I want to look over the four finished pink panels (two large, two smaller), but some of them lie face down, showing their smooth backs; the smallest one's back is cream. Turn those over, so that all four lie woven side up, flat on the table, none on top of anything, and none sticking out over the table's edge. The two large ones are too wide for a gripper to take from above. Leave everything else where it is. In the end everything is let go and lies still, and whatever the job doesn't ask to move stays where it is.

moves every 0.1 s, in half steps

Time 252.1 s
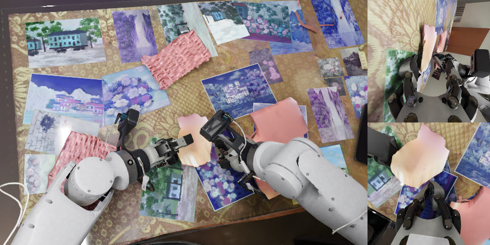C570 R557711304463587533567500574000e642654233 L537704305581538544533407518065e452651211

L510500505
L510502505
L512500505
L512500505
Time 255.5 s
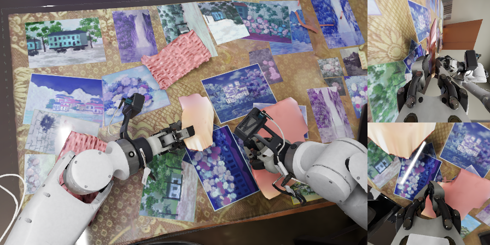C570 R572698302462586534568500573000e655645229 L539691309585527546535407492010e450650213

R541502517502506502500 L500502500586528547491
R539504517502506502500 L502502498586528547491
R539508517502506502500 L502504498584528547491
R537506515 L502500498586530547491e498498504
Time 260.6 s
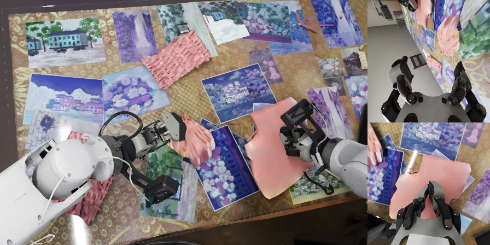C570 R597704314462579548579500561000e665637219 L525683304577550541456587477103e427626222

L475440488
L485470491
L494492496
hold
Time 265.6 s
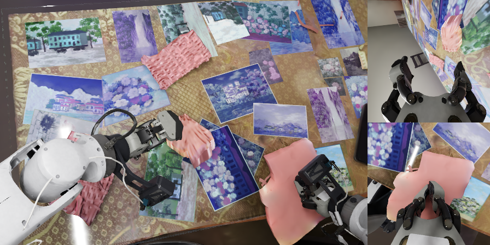C570 R606707284462578549579500561000e677610210 L523677302577550541456587477103e424621220

R501506492
R501504492
R501504492
R499506492
R499506492
R500504494
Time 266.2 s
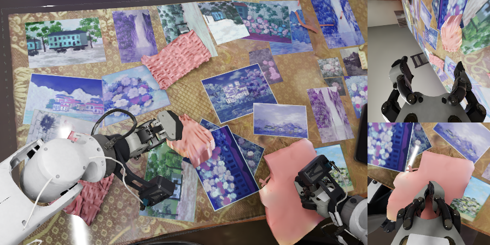C570 R606707284462578549579500561000e677610210 L523677302577550541456587477103e424621220

R502504494
R502504494
R505490488499512512540
R511476481498524522540
R509472463496526524540
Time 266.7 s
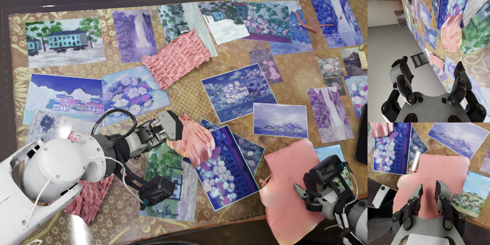C570 R607703283460574554585509552036e678605208 L523677302577550541456587477103e424621220

R504474450494526527530
R505482439494528529517
R507484441496530528507
R511490439494528531500e448498380
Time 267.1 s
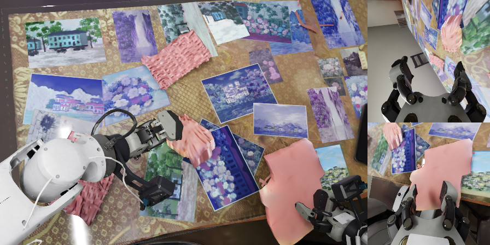C570 R607699271455567559589529535059e673603189 L523677302577550541456587477103e424621220

R513492441494528531500e438498383
R530496447494530529500
R534498449494528531500
R540506451494526529500e447494434
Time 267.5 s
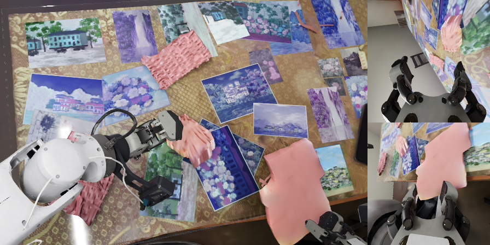C570 R611698261451558565584551518059e664601172 L523677302577550541456587477103e424621220

R540512451494524529500e443504436
R543520460494526531500
R537526463494524531500
R526536470494520531500e475536484
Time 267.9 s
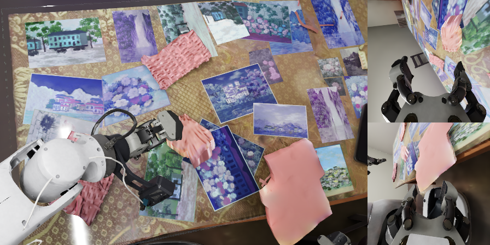C570 R618702252449549571571570502059e657604165 L523677302577550541456587477103e424621220

R518542476495520533500e475548490
R510540497495520533500
R499540508495518533500
R490528521497516532500
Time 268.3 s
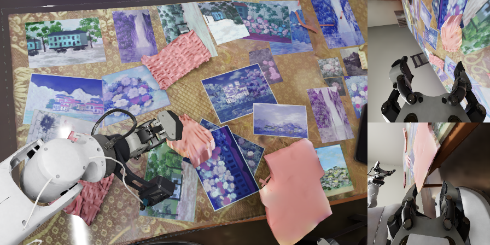C570 R619710251449539577551586490059e654614166 L523677302577550541456587477103e424621220

R488522523495514533500
R486512525495512535500
R486506523495512535500
R488502521495510535500
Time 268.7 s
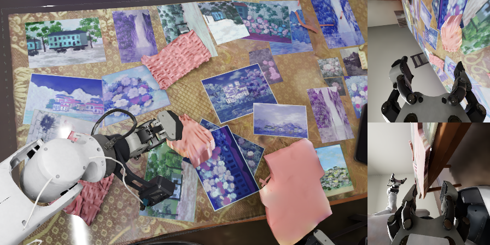C570 R617712255448529580525595481059e656621171 L523677302577550541456587477103e424621220

R487500519495510535500e495532516
R487500519497504518500e486524501
R490500521
R497498514
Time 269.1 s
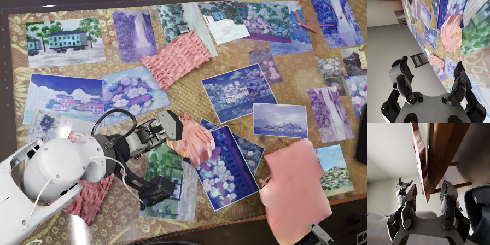C570 R615712258447525581513597479059e654625173 L523677302577550541456587477103e424621220

R495496512
R493498515e481510489
R493496515e477512488
R495494516
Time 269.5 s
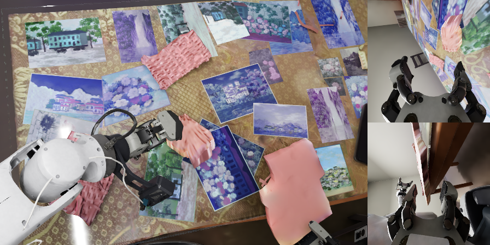C570 R614712260447525581513597479059e652626171 L523677302577550541456587477103e424621220

R493496515
R493496515
R497498510
R498498506e490506495
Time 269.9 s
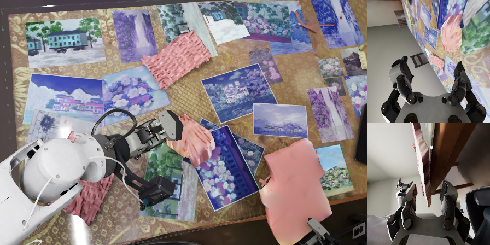C570 R613712261447525581513597479059e652627171 L523677302577550541456587477103e424621220

Re490504495
R502498504
hold
hold
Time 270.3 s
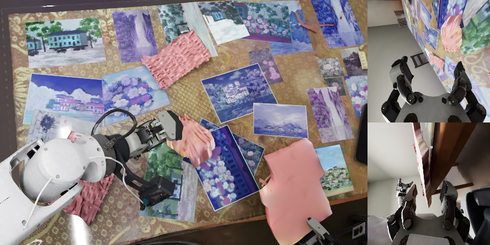C570 R613712261447525581513597479059e650628171 L523677302577550541456587477103e424621220

R498494506504500502460
R495490510508500503460
R496494506506502504460
R498498502504502504473
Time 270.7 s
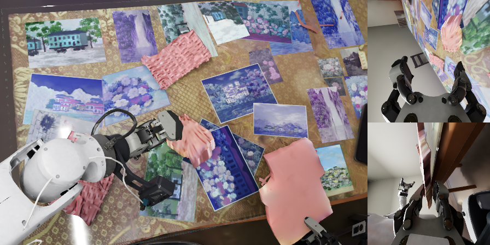C570 R612710263447520583511598484020e649629171 L523677302577550541456587477103e424621220

R500496500502500502480e481508489
R500494500500500500481e479502484
R502474500500502500482
R500456496
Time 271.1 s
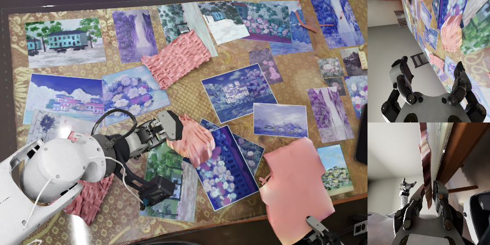C570 R612706263447519583511598484018e647628168 L523677302577550541456587477103e424621220

R502448496
R502446498
R503442508e496464476
R501440518e496468478
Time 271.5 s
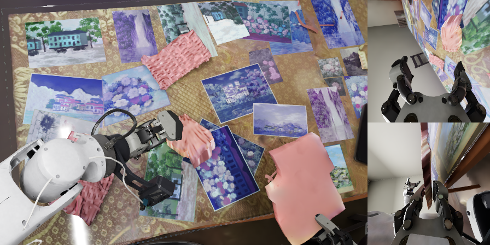C570 R612695265447520583511598484017e649620165 L523677302577550541456587477103e424621220

R507440540500500500490
R508446554
R509448563502496500490
R507452568500494500490
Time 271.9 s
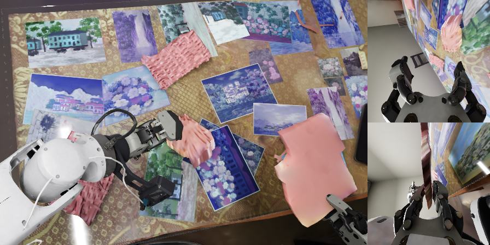C570 R614686274447520582510598483017e652617166 L523677302577550541456587477103e424621220

R506452572502494498490
R506448572504494498490e518516527
R504468544e505514514
R501484516
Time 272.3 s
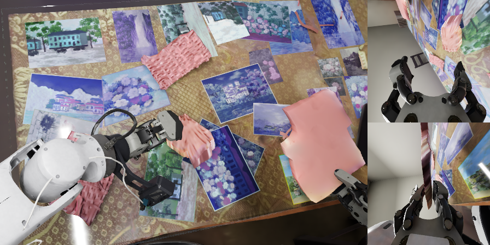C570 R615678286445520581512598484017e656619171 L523677302577550541456587477103e424621220

hold
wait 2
R500500500525490464490
R500500500548482428490
R502496504556482421490
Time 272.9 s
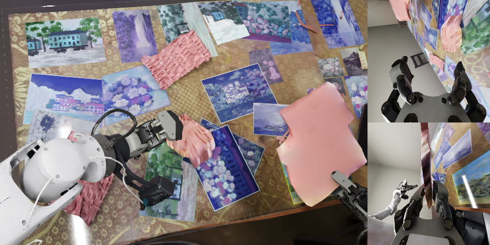C570 R615679286444522580546588509017e654621170 L523677302577550541456587477103e424621220

R502492504558482421490
R504494506558482421490e432546473
R504494506560482421490e424550478
R507492507562482419490
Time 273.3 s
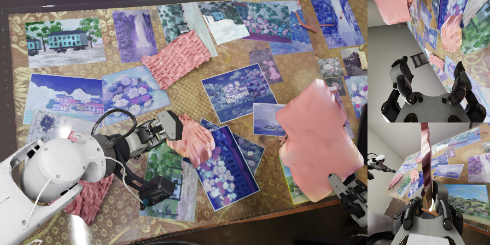C570 R614679286444522580580537546017e643628165 L523677302577550541456587477103e424621220

R504494504563480415490
R502494504565478409490
R500496502569476404490
R496494500572472400490
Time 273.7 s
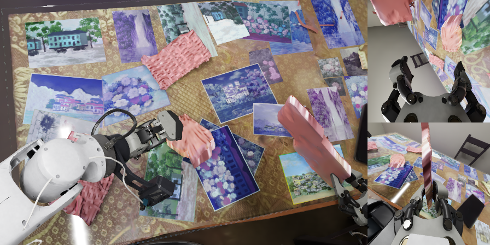C570 R616678287446521582574466557017e638631164 L523677302577550541456587477103e424621220

R492496495570470400490
R491500491563472407490
R493504493554476417490
R496502496554478419490
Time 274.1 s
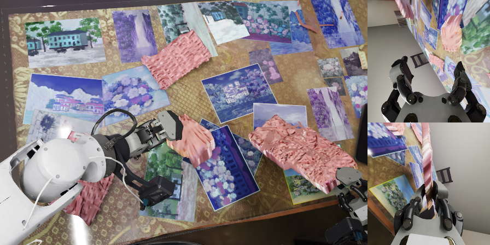C570 R615678287445520581517408535017e641629165 L523677302577550541456587477103e424621220

R496502496556478419490
R501522514531490455490
R505538532505502492490
R503538538
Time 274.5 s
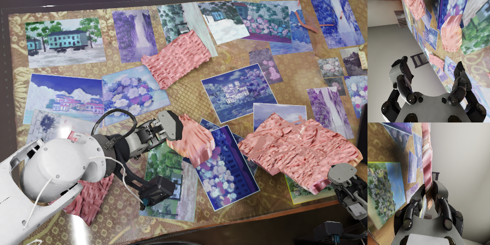C570 R615683290446520582489402517017e642633168 L523677302577550541456587477103e424621220

R501536532500504500490
R502534526
R502530520500502502490
R501526516
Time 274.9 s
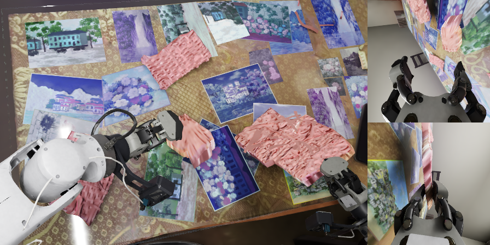C570 R616689295448520583490402517017e642638173 L523677302577550541456587477103e424621220

R501524512
R501522510502502500490
R501522508
R500514504e507502509
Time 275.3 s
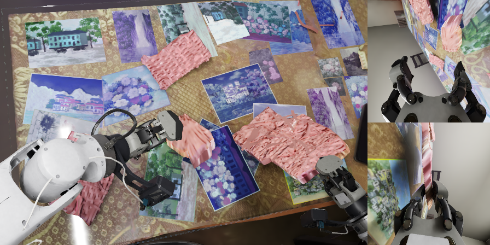C570 R616694297449519584490402517017e642641176 L523677302577550541456587477103e424621220

R500512502e511500509
R498514502
R500516502
R500514502
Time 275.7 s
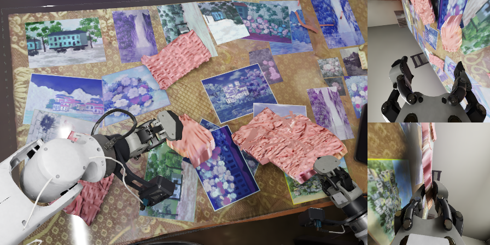C570 R616696297449519584490402517017e643641177 L523677302577550541456587477103e424621220

R500514502
R500514500
R500508500
R498504500
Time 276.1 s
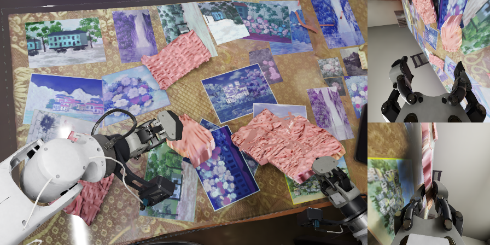C570 R616698297449519584490402517017e642642178 L523677302577550541456587477103e424621220

hold
hold
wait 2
R500504500490500495540
R500504498479500488540
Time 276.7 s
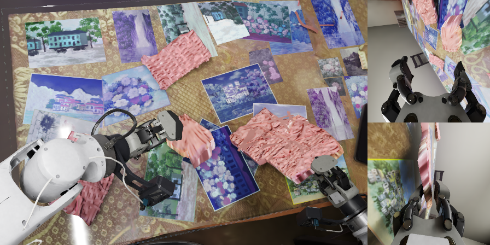C570 R616699297449526582488403523036e643641178 L523677302577550541456587477103e424621220

R500500498477500484540
R500502498477498484540
R500502498477498484540e543468509
R500502498477498484530e547468514
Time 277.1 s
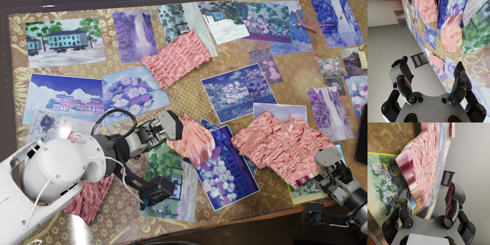C570 R616701297454546576477411540094e649636177 L523677302577550541456587477103e424621220

R503502484483496487514
R512500473489498493500
R519496464494500496500
R521488464
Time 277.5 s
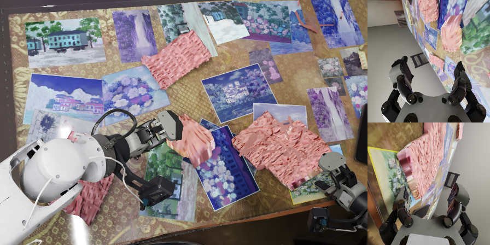C570 R619700292455553572473415545103e653631176 L523677302577550541456587477103e424621220

R518466468502500502500e512456473
R516444475506500504500e508452469
R518426470
R521416464
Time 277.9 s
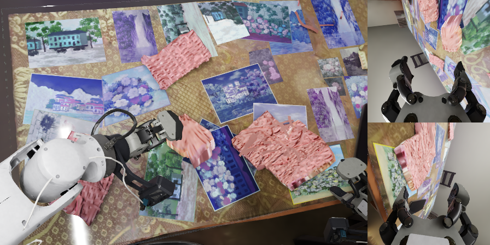C570 R622687287454549574474413542103e653622169 L523677302577550541456587477103e424621220

R518428468
R516442473
R509470483
R504492494
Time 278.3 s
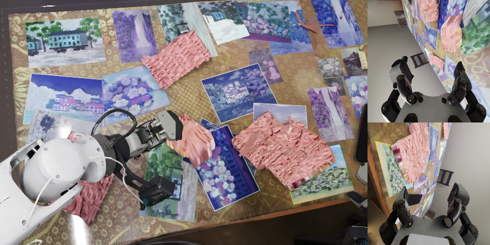C570 R625677283454549574474413542103e651614164 L523677302577550541456587477103e424621220

hold
hold
hold
hold
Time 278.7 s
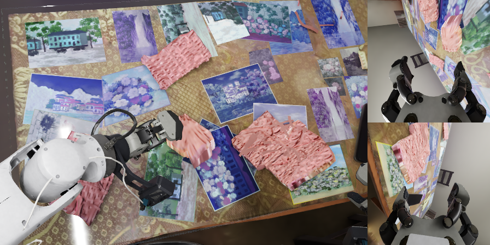C570 R625677283454550574474413542103e651614164 L523677302577550541456587477103e424621220

hold
hold
hold
hold
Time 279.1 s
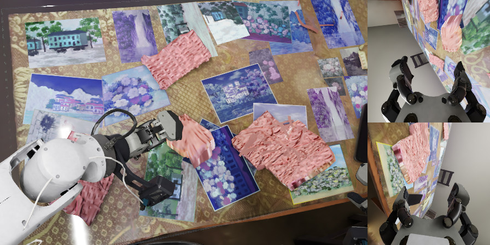C570 R625677283454550574474413542103e651614163 L523677302577550541456587477103e424621220

hold
hold
hold
hold
